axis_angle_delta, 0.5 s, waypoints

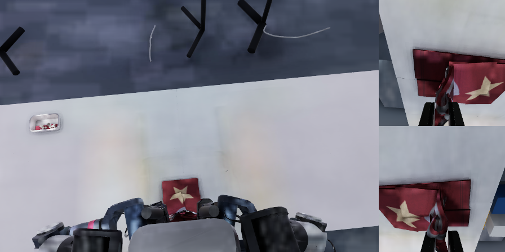R 103 -58 105, 10 30 -95, -99 10 -7, 11. L 103 71 104, 3 -31 -95, 99 15 -2, 12. Camera 1 -30 1305, 37 -2 -93, -10 -100 -2

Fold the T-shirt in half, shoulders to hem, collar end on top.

right position: -2.5 -0.8 -1.6; rotation: -0.02 1.00 0.08 8.8; gripper: 2.4
left position: -2.7 0.6 -1.6; rotation: -0.01 1.00 -0.06 8.1; gripper: 2.4
